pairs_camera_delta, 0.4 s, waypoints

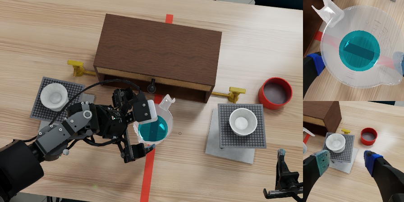R 261 90 652, -9 -66 75, 99 -10 4, 47. L -8 60 859, 64 11 76, 21 93 -31, 92. Camera 899, 0 -31 -95

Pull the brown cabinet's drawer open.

R: position x=+0 y=+0 z=+0 rotation rx=+0.0 ry=-0.1 rz=+0.1 grip=+1 | L: position x=-41 y=-12 z=-57 rotation rx=-0.1 ry=-0.9 rz=+0.0 grip=+1
